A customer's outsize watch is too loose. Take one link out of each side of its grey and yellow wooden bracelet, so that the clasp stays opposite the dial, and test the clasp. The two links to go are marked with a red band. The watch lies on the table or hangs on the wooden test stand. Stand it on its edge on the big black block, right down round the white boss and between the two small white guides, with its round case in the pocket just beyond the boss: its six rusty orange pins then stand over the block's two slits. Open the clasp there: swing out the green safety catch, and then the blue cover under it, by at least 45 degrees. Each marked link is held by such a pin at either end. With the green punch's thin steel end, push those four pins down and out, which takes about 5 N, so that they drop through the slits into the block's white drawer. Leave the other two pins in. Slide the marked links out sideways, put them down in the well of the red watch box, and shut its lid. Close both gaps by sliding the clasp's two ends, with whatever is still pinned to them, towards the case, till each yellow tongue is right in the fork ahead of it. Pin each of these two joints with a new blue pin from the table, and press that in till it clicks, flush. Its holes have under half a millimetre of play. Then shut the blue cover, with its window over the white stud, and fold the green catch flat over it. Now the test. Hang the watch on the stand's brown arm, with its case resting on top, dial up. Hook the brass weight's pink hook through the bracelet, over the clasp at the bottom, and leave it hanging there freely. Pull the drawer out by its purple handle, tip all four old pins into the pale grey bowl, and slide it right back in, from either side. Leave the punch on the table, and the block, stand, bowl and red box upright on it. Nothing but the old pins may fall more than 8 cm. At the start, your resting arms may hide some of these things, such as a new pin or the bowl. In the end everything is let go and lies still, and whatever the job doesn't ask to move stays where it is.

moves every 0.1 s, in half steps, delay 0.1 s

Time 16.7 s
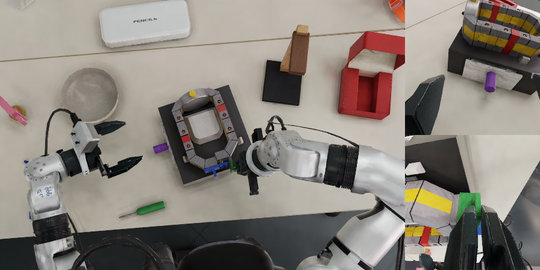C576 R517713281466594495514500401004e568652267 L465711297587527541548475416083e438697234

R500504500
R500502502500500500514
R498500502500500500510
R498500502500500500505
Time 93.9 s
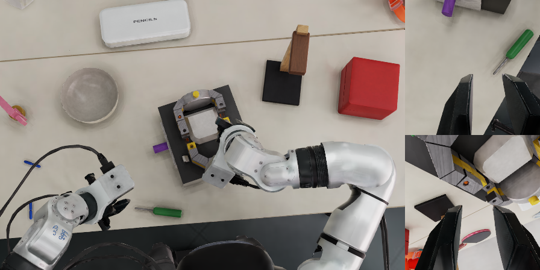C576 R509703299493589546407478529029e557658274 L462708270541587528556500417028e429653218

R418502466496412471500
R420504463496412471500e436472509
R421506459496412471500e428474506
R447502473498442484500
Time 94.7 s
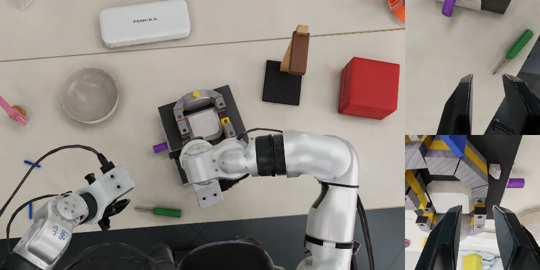C576 R495707291491593534404501471029e544655277 L462708270541587528556500417028e429653218

R486488498503494505500
R488490496501494504500
R492496497
R494496497
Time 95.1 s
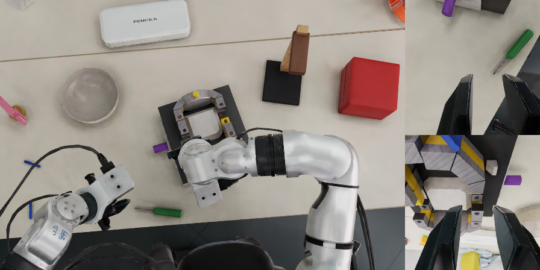C576 R494706291488593535405500469029e544654277 L462708270541587528556500417028e429653218

R496496499
hold
hold
hold
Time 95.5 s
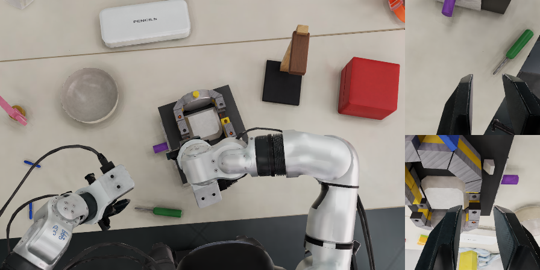C576 R493705291488593535405499468029e544654277 L462708270541587528556500417028e429653218

R504516501500506500500
R510532501502512500500
R510542501502510500500
R507542505
R503526505
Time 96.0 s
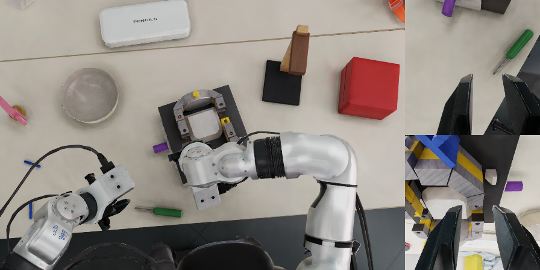C576 R494711291489593535404498473029e544656277 L462708270541587528556500417028e429653218

R503514505
R502506502
R502504500
R502504502500500498492
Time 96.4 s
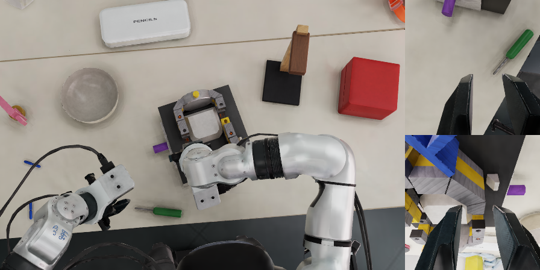C576 R494712291489593535404499473029e544658277 L462708270541587528556500417028e429653218

R504504503500500498492
R504504503500500498485
R504502501500500500487
R502502500500500500489
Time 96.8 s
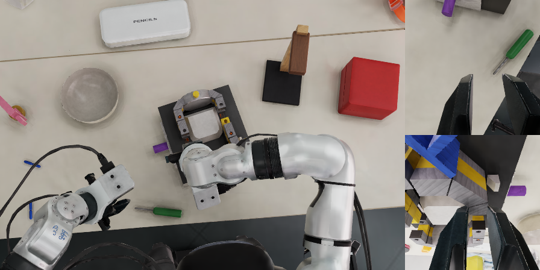C576 R494712291489593535404499472016e543658277 L462708270541587528556500417028e429653218

R502502500500500500494
R502502500500502500494
R496498499500496500494
R492496501500492500490
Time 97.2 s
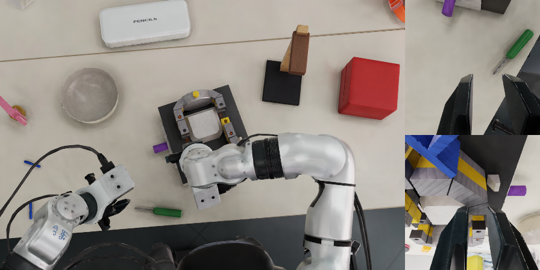C576 R494712291489593536404499472016e543658277 L462708270541587528556500417028e429653218

R488496511500492500490
R485496520
R485496524
R489498523504500501490
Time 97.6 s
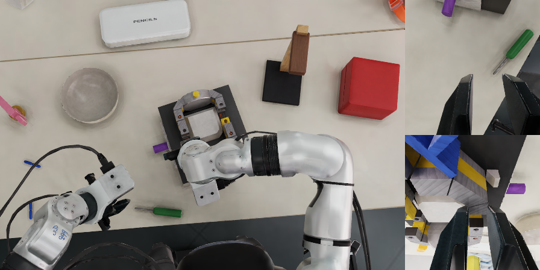C576 R492712293488593535405499469016e542658277 L462708270541587528556500417028e429653218

R492500513
R495502507
R497502504
R498504502
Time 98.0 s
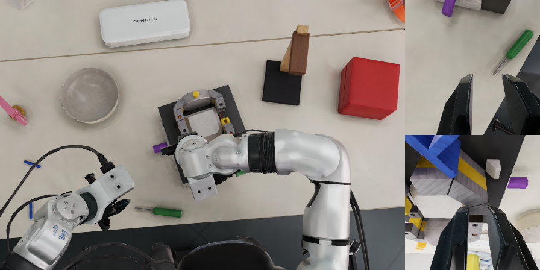C576 R492712295488592536405499469016e542658277 L462708270541587528556500417028e429653218

R497502504504500501490
R497502506
R495502507
R495502509502498502490
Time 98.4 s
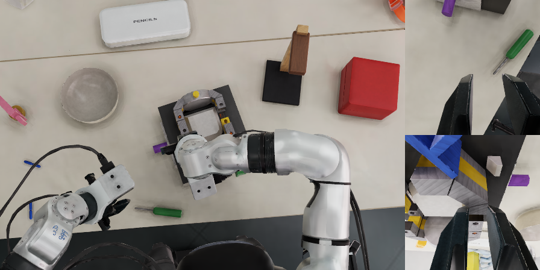C576 R491712296487592538405499470015e541658277 L462708270541587528556500417028e429653218

R495502507
R497502504
hold
hold
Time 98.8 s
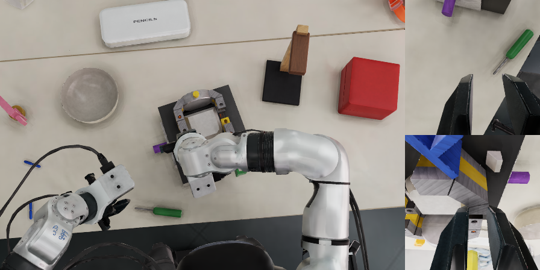C576 R491712297486591538405499469015e541658278 L462708270541587528556500417028e429653218

hold
R500500500500500500514
R500500498500500500510
R503500496496500497506
R501496494492500497500
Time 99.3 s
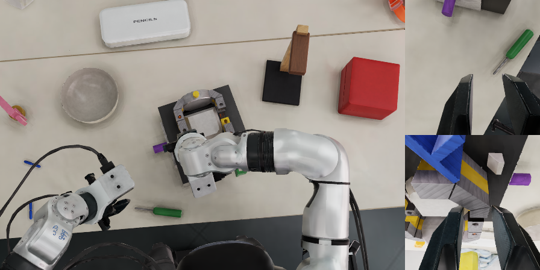C576 R491713297487592538405499469025e541658278 L462708270541587528556500417028e429653218

R499496494494500497500
R497494494
R495494495
R494492497
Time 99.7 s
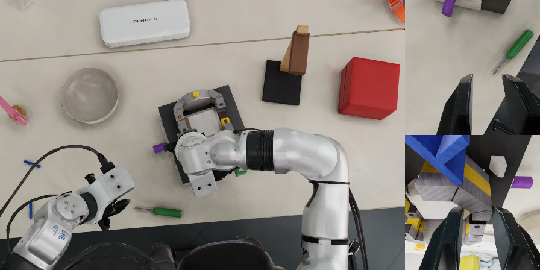C576 R492713297488593536405500469025e541658278 L462708270541587528556500417028e429653218

R496492497498500502492
R496492497500500502492
R494494497500500502487
R496494497500500502487
R498496500500500500488
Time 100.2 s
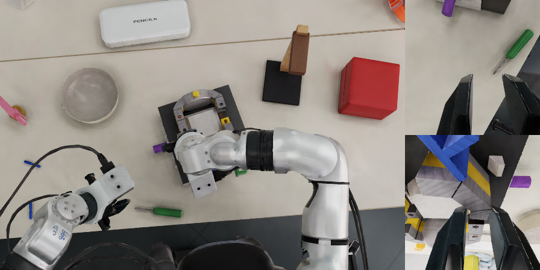C576 R491713296488593536405499469019e541658278 L462708270541587528556500417028e429653218

R498498500500500500488
R500500500500500500493
R500500500500500500493
R503498492500500500493
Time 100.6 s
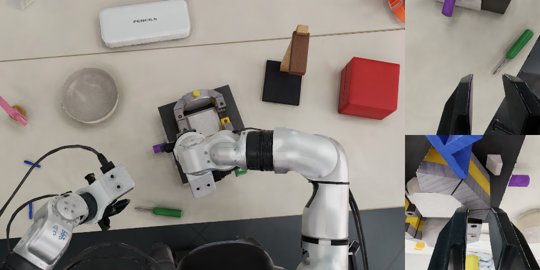C576 R491712296488593535405499469017e541658277 L462708270541587528556500417028e429653218

R504498484
R503496490
R500496502502500502490
R497500504
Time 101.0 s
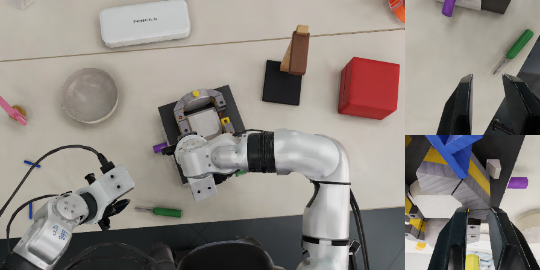C576 R492712295488593536405500469017e541658277 L462708270541587528556500417028e429653218

R499504504
R499504504504500501490
R499504504
R499504506
R499504506504500501490
